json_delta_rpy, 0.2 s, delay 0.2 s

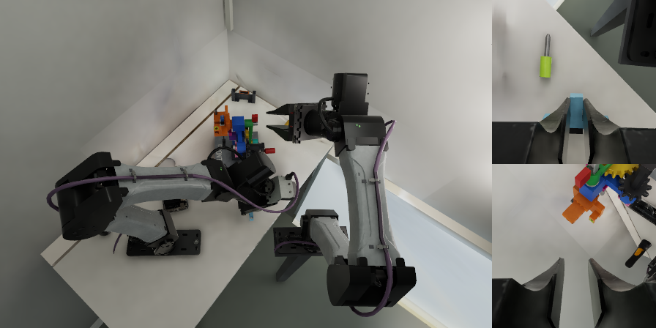R 218 -87 280, 57 55 -61, -74 2 -68, 26. L 90 -58 49, 5 -55 -83, -100 -6 -1, 13. Camera -192 -8 837, 47 -2 -88, -2 -100 1

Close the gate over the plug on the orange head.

{"left": {"position": {"x": 0.3, "y": -0.2, "z": 0.0}, "grip": 0.00}}
